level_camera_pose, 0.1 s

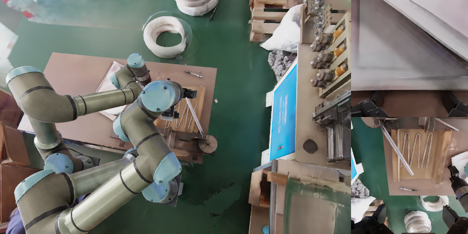R -71 710 354, 7 88 48, -98 -1 17, 88. L -291 1127 581, 0 100 -1, -18 1 98, 87. Camera 1130, -11 94 33, 99 11 0
R482677338507588548402499517088 L427782395500600499482501598087

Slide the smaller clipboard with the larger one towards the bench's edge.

L425782396500600500483500598087
